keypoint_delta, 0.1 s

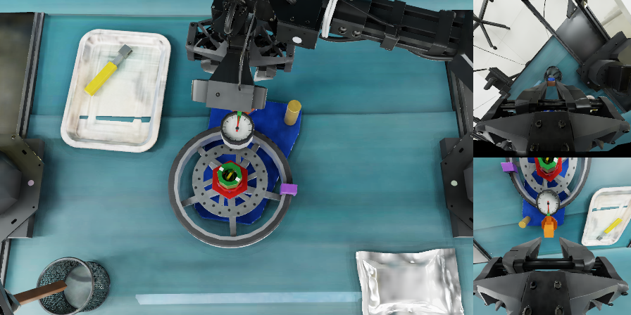R 2 604 317, -1 100 1, -99 -1 14, 44. L -293 521 -34, -19 96 -20, -71 1 71, 17. Camera 775, -1 96 28, 100 1 0

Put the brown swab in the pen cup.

R501503498506499498497501499 L499500500512499488487500512
